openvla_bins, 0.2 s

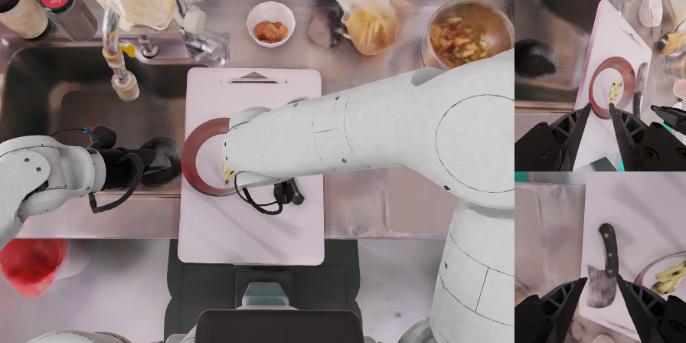R 71 -16 771, 27 5 96, -95 17 25, 50. L -189 -13 762, 53 -6 85, 79 -32 -52, 32. Camera 861, -1 -21 -98

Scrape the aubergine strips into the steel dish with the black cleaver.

128 128 128 128 128 128 157 127 127 126 129 128 128 102
